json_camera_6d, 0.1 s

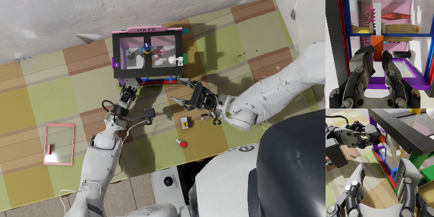R 45 -66 1048, -92 -34 17, 36 -93 7, 60. L -96 -107 1079, 42 -91 5, 2 6 100, 13. Camera 1185, -1 -8 -100
{"right": {"position": [0.045, -0.066, 1.048], "rotation": [-0.135, -0.129, -0.982, 0.356, -0.932, 0.074], "gripper": 0.060}, "left": {"position": [-0.096, -0.107, 1.079], "rotation": [0.907, 0.420, -0.044, 0.019, 0.064, 0.998], "gripper": 0.013}}

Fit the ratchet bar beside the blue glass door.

{"right": {"position": [0.045, -0.066, 1.048], "rotation": [-0.135, -0.129, -0.982, 0.356, -0.932, 0.074], "gripper": 0.060}, "left": {"position": [-0.094, -0.107, 1.079], "rotation": [0.907, 0.420, -0.030, 0.011, 0.048, 0.999], "gripper": 0.000}}
